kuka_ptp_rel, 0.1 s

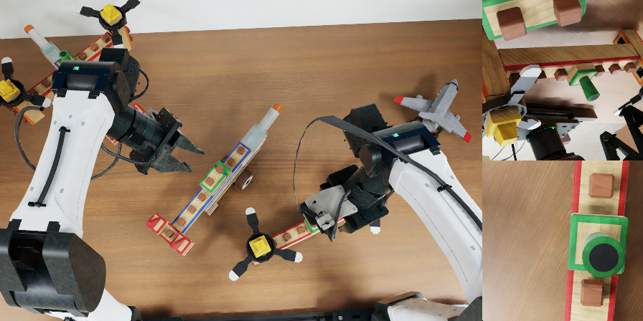R joints 13 83 64 -77 -15 -102, 202 -153 156, -16 23 -96, 90 42 -5, 57. L joints -7 102 96 -90 40 -44, 294 107 239, -17 -63 -76, 68 -63 37, 29. Camera 30 27 893, 36 -1 -93, -5 -100 -1

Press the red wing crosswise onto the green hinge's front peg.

R: PTP_REL {A1 0.49, A2 -0.21, A3 -0.76, A4 1.53, A5 0.07, A6 0.91}
R: GRIP(57.9)
L: GRIP(29.7)
